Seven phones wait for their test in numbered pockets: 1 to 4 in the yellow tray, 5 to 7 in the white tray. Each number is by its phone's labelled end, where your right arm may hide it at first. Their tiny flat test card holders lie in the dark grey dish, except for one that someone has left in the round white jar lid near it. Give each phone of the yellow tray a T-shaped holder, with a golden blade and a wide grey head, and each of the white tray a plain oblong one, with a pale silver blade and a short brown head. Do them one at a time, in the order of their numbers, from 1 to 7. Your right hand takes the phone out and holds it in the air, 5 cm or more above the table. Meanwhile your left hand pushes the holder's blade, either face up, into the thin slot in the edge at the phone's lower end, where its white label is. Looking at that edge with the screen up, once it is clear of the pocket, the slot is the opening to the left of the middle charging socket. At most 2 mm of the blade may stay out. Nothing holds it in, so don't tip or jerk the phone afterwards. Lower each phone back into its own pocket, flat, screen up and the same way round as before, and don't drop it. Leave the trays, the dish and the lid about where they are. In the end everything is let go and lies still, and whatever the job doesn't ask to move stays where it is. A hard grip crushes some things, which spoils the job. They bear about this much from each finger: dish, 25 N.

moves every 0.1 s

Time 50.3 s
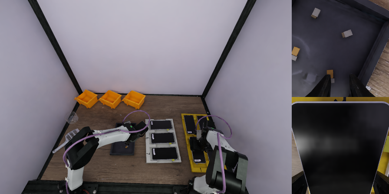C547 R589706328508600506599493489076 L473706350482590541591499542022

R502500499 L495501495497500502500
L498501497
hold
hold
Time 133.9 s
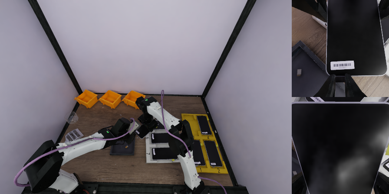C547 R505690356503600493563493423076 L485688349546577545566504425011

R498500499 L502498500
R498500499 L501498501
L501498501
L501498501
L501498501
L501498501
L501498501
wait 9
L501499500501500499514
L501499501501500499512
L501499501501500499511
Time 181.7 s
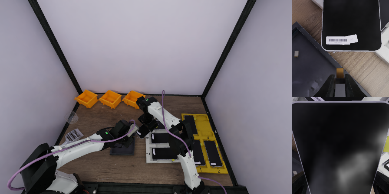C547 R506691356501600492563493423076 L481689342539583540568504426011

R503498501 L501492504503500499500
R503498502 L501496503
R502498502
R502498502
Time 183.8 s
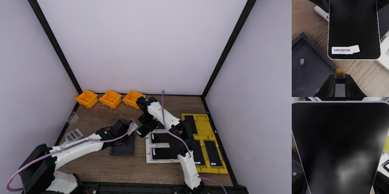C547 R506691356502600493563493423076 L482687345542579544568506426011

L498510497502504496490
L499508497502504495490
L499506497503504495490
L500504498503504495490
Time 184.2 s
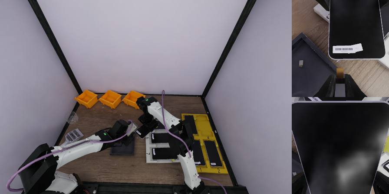C547 R506691356502600493563493423076 L482689346545577545566505425011

L500503497503504495490
L500503497503504496490
L500503496502504496490
L499503495501503497490
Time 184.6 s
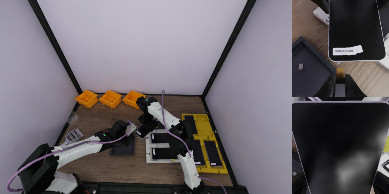C547 R506691356502600493563493423076 L482689346548575546565505424011

L499503495500503498490
L498503494
L498503495
L499502496
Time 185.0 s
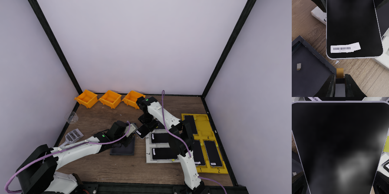C547 R506691356502600493563493423076 L482689345549574545564504423011

L500501498
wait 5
L501500501
L501500501
L503500502499498501490
L504499503
L505499504
L505498506499497501490
L506498507498496501490
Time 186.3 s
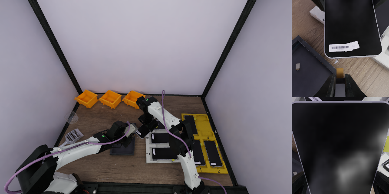C547 R506690356502600493563493423076 L482689345550574545563504423011

L507497508498496501490
L507497507498496501490
L505498505498497502490
L504499503498497502490
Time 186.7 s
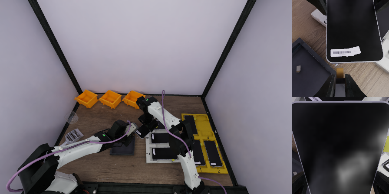C547 R506690356502600493563493423076 L483689346550574545564504424011

L504500503498497502490
L504500503498497502490
L503500503
hold
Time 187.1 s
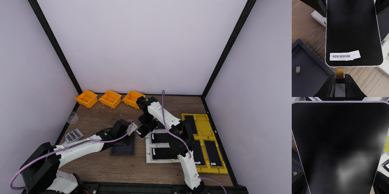C547 R506690356502600493563493423076 L484689347548575545566503425011

hold
hold
hold
hold
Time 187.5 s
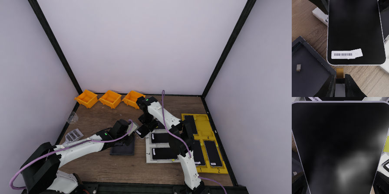C547 R506690356502600493563493423076 L483689347547576545567503426011

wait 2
R498500499
R496500498500499500490
R496500497
R496500497
R496501497
R497501497
R497501498
R498501498
R498501498
R498501498
R498501498
R498501498
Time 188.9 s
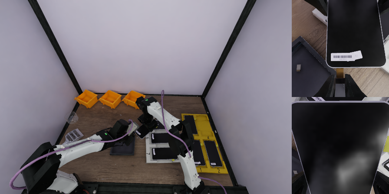C547 R505690356502600493563493423076 L483689347546576545567503426011

R499501498
R499501499
L501498501
L501498501
L501498501
L501498501
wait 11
L501498500
L501498500
L500497500
L501497500
L500497500
L500497500
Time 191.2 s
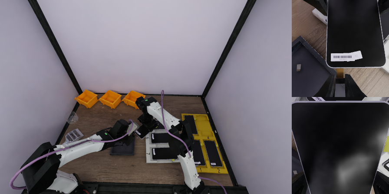C547 R505690356503600494564493423076 L484689347546576545567504426011

L500497500
L500498500
L500498500
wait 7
L501499501
L503499503
L504499504
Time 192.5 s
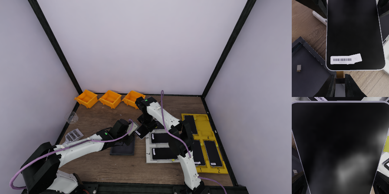C547 R505690355502600493564493423076 L484689347546576545567504426011

L506499506
L507499507
L508499508
L508499507
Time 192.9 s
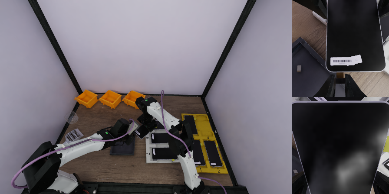C547 R505690355502600493564493423076 L484689347546577545567504426011

L507499507
L506499506
L506499506
L506499505
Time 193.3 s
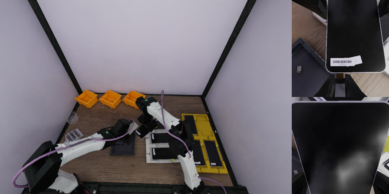C547 R505690356502600493563494423076 L484689348545577545567504426011

L506499505
L505499505
L504499503
L502499502
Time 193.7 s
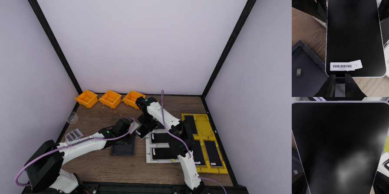C547 R505690356502600494563494423076 L485689349546577545567504426011

L501499501
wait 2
L501499501501500499514
L501499501501500499512
L501499501501500499511
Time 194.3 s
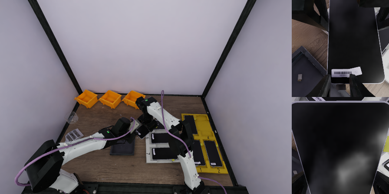C547 R505691356503600493563493423076 L487686351549573548567504426022

L496506496
L492513492495500504500
L491514491494500505500
L490514489494500505500
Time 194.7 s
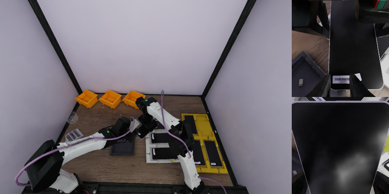C547 R505691355503600493564493423076 L488685351549572549567504426022

L489513488495500505500
L488510488496500504500
L488508488497500503500
L486507486497500502500
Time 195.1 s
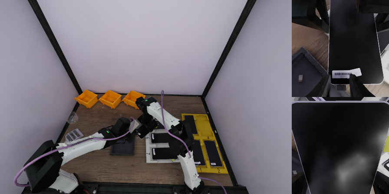C547 R505691355503600493564493423076 L487686350548573548567504426022

L487508487497500502500
L487510487497500503500
L488511488497500503500
L488512488496500503500
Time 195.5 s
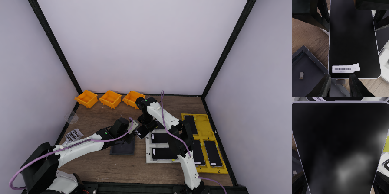C547 R505691355503600493564493423076 L485685349549573548567504426022

L489512489496500503500
L490511491497500503500
L491511491497500503500
L491511491497500503500
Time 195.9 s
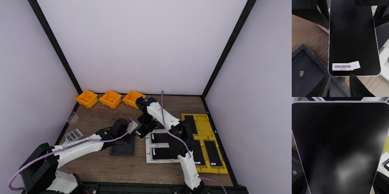C547 R505691355503600493564493423076 L485685348548573548567504426022

L491511492497500503500
L492510493497500502500
L495506496
L498503498
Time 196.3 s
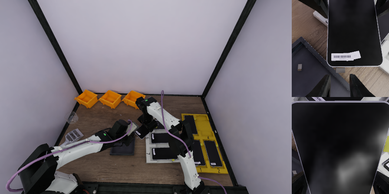C547 R505691355503600493564493423076 L483688346547576546567504426022

hold
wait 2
R510500503500497500490 L497500498
R522501505500495500490 L494500495502500499500
R536502508500492500490 L492501495
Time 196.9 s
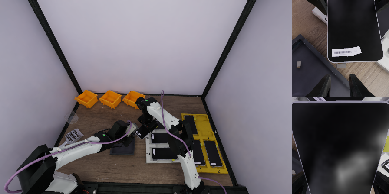C547 R506691355503600492566492425076 L482689344547576545566503425022

R548503510501491500490 L492501497503499498500
R552499513503490501490 L495499503505499497500
R550496515504489502490 L496500508505498496500
R547495515505488502490 L496499513506498496500
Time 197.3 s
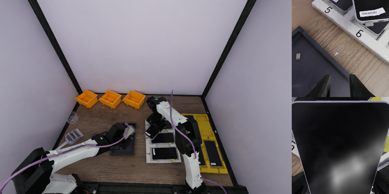C547 R522693357504599490570490429076 L479691342547576546567503426022

R546498514504487501490 L497498517507498496500
R548501512504487501490 L498498520507498496500
R550501512503486500490 L499500522507499496500
R550501512504486500490 L498503523507499496500
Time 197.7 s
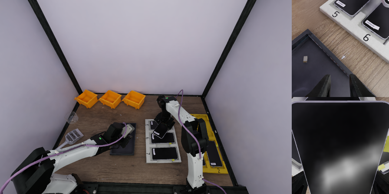C547 R534694359504599490576490435076 L477691345548573549569504427022

R550500514504486500490 L497508525506499496500
R550500513504486500490 L497510525506499496500
R550500512504486500490 L498509527507499496500
R550501511504486500490 L498507527508499496500
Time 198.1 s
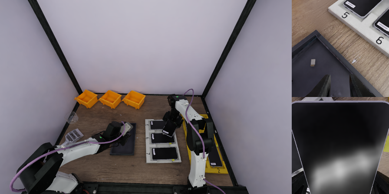C547 R551695364504600491582492444076 L475695351548570553571505429022

R551502510503486499490 L498506527508499496500
R550502511503486499490 L498505527508499496500
R536501508503488499490 L500502521507500496500
R536502510503488499490 L500502520506500497500
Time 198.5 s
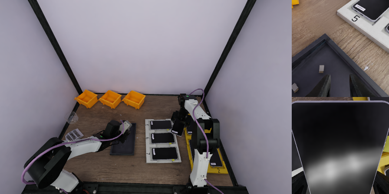C547 R563695365504600492587493451076 L473697357549567556572505431022

R538503512503488499490 L500503519506500497500
R546505514503488499490 L498505522506500497500
R553506517503488499490 L497507523506499497500
R555509517502488499490 L498505522507499497500
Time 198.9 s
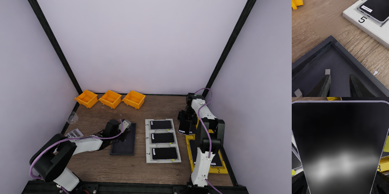C547 R576694368504600495591494460076 L472700361549565558573506432022

R552511516502487499490 L499503521507500496500
R550511514501486499490 L499503519507500496500
R550509513501486499490 L498505517506500497500
R551508513501486499490 L498506515506499497500
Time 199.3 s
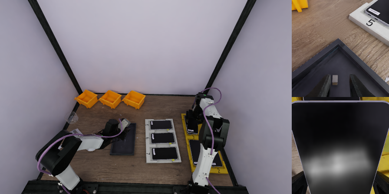C547 R591696372505600497595494469076 L471701365551562560573506432022

R552509512500487499490 L499507511504500499500
R551509510499487499490 L499508510502500499500
R550510508499487499490 L499507509
R545512506498487499490 L499507508501500500500
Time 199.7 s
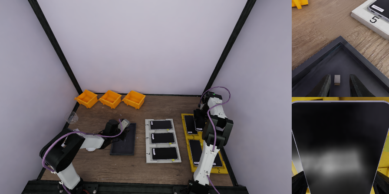C547 R606697376506600499597494478076 L471704366551562560574506432022

R540513504498488499490 L500506508
R534512503498489499490 L500504507501500500500
R523511500498492500490 L500502508
R516514498498495500490 L500501508
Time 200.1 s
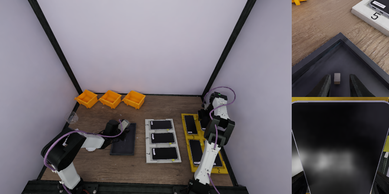C547 R615699378506600500599494487076 L470706365550563560573505432022

R511516498499497500490 L500502508
R509518499 L501502507
R509521498 L501502507
R509523498 L501501507
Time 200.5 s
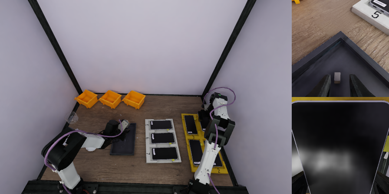C547 R615701378506600499599494489076 L470706365550563559573505432022

R509521498 L501500508
R510521499 L501500508
R509522499 L501500507
R509523498 L501497506
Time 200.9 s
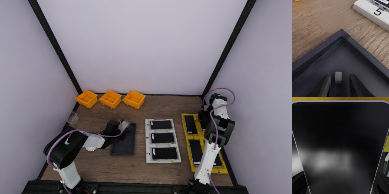C547 R615702378506600500599494489076 L470708366550563559574505432022

R508522497 L502494506
R508519497 L502494505
R508517497 L502496503
R508515498 L501497503
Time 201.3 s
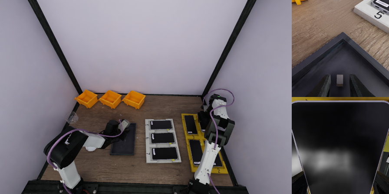C547 R615704378506600499599494489076 L470707367550562560574506433022

R508515498 L501497502
R508514497
R505510497
R502504499
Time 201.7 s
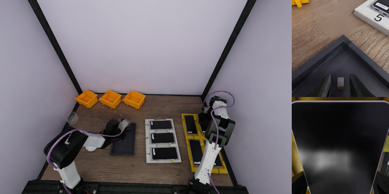C547 R617708377506600498599494488076 L470706367551561561574506433022

hold
R499497502
R499497502
R499497501
R499497501
R499497501
R499497501
R499497501
R499497501
R500497501
R500497501
R500498501
R500497501
R500498501
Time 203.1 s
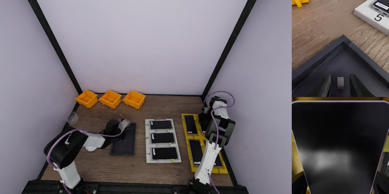C547 R618708377506600498599494488076 L470706367550561561574506433022

R501498501
hold
hold
hold
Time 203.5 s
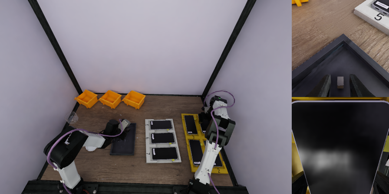C547 R618708377506600499599494488076 L470706367550562560574506433022

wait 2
R499503499
R499505499499500501490
R498507498
R498509496497500501490
R498511496497500501490
R498513495496500501490
R498514496496500502490
R498514496496500502490
R498512497497500502490
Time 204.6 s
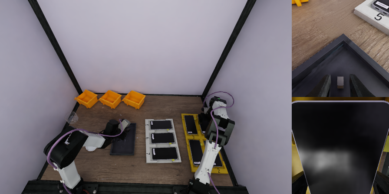C547 R618710377505600497599494488076 L470706367550562560574506433022

R499509497
R499506498
R499506498
R499506498
R499506498
R499506498
R499505498
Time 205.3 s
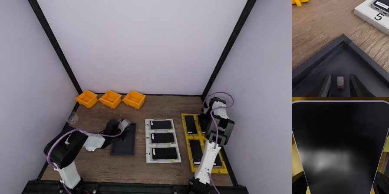C547 R618711377505600496599495489076 L470706367550562560574506433022

R499504498
R499502499
R499501499
R499501498
R500501498
R500501498
R499501498
R499501498
R499502498
R499501498
R499501498
R499501498
R499501498
R499501498
R499500499
R499500499499500500514
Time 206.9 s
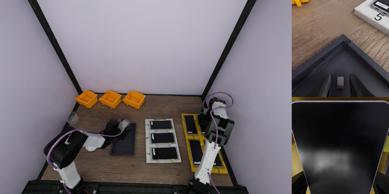C547 R618712377505600496599495489076 L470706367550562560574506433022

R499500499499500500513
R500500499500500500512
hold
hold
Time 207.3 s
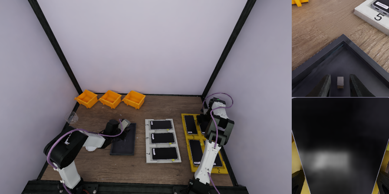C547 R617712376504600495599495489088 L470706367550562560574506433022

R500498502
R500486502
R500473502
R494465501501504500500
R488458504502508499500
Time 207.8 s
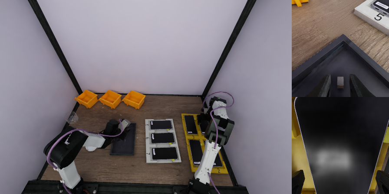C547 R617709375504600493599496488088 L470706367550562560574506433022

R474467503502515499500
R460472503503522499500
R467474505504519498500
R465476505506522498500
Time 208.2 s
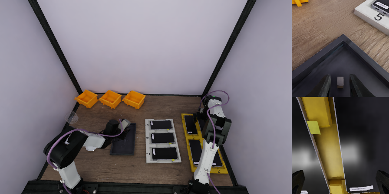C547 R607706373502599489597495478088 L470706367550562560574506433022

R467480508507525497500
R475485505506522498500
R471484509507524498500 L500502500
R465484512508526498500 L500504500
